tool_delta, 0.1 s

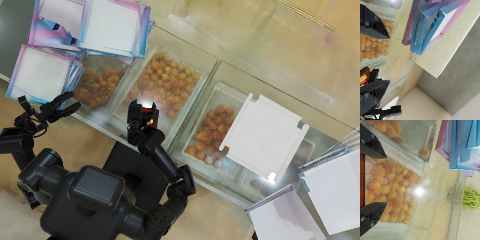R -179 1312 154, 12 70 70, 99 0 -16, 86. L -472 1144 153, 81 24 53, 56 -55 -62, 81. Camera 1325, 0 100 4, 100 0 0

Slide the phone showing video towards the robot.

R497500502500500500499 L482505498499498494499
